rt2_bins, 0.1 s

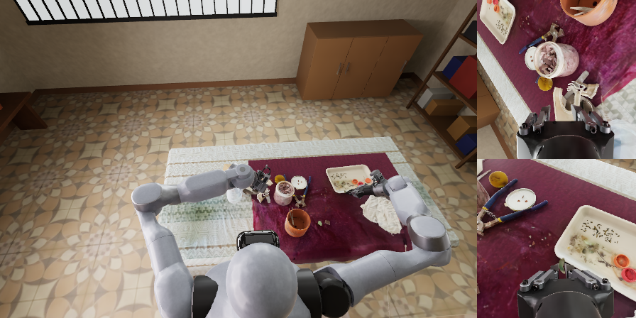R 516 -584 61, 44 31 -84, 57 -82 0, 12. L 542 -110 180, 43 -38 -82, -56 60 -57, 39. Camera -116 49 1173, 63 -4 -77, -7 -100 -1

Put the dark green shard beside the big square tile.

0 110 138 127 128 128 133 235 128 128 128 128 128 128 140
